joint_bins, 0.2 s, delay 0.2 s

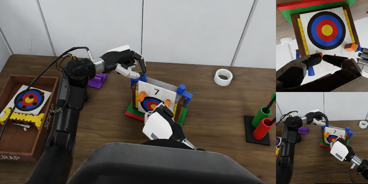R joints -23 -26 51 -27 -126 -8 18, 438 -40 139, 91 -11 -39, 22 94 26, 2, tips -5 133 176, -4 152 173, -14 122 115, -33 124 111, -52 128 109. L joints -41 7 8 27 22 12 -57, 553 21 194, -34 -86 -38, 93 -37 0, 3, tips 9 133 173, 7 154 171, 17 123 114, 36 124 110, 55 128 108. Camera -3 21 815, 61 2 -79, 4 -100 0

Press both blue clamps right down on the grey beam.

126 127 127 131 130 130 126 7 128 128 128 128 128 128 128 128 128 128 128 128 128 128 128 128 128 128 128 128 128 128 6 128 128 128 128 128 128 128 128 128 128 128 128 128 128 128
